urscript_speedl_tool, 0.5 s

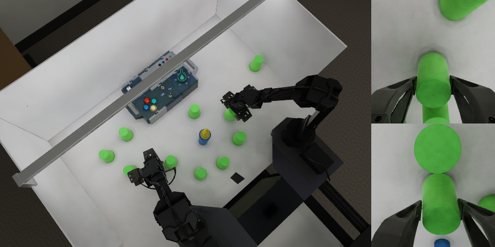R 220 1204 370, -4 100 2, 64 4 -77, 50. L -130 1207 107, -2 100 4, -42 -4 90, 50. Camera 1275, 0 97 25, 100 0 0

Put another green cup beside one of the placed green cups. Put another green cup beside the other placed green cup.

speedl(in_tool([0.000, -0.001, 0.001, 0.00, 0.00, 0.00]), a=5) # right
rq_move(223) # right
speedl(in_tool([-0.001, -0.001, 0.000, 0.00, -0.01, 0.00]), a=5) # left
rq_move(225) # left
